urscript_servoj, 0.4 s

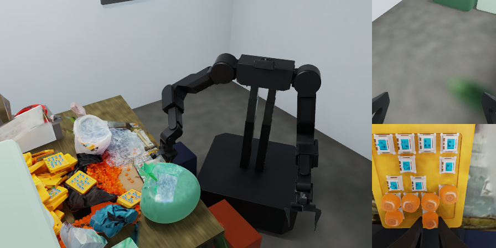R joints 5 52 21 -101 -70 -58 63, 364 -422 38, 0 0 -100, -62 -78 0, 16. L joints 6 -10 0 85 1 -1 -35, 609 279 78, 83 9 -55, 1 -99 -15, 99. Torso joints 200. Base. Camera 1624 99 1222, -78 -26 -56, -32 95 0
servoj([0.0940, 0.9122, 0.3662, -1.7608, -1.2264, -1.0041, 1.0936]) # right
rq_move(214) # right
servoj([0.1070, -0.1691, -0.0017, 1.4875, 0.0158, -0.0091, -0.6105]) # left
rq_move(2) # left
set_torso([0.200])
set_base([0.000, 0.000, 0.0000])

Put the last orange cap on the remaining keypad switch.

servoj([0.0940, 0.9106, 0.3682, -1.7603, -1.2264, -1.0041, 1.0935]) # right
rq_move(178) # right
